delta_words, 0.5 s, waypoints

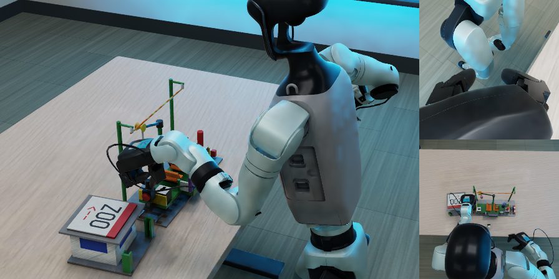R 199 802 1274, 12 76 -64, -98 0 -19, 37, tips -12 59 127, -12 104 125, -47 42 56. L -135 764 1143, 11 98 14, -82 1 57, 13, tips 9 70 124, 10 90 127, 46 40 54. Camera 861, 0 50 87, 100 0 0

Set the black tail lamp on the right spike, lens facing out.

R right 0 tipaway 0 open 7t500501500i500499500 L right 27 up 18 near 17 tipnear 11 cw 32 tipleft 3 close 13i500500500
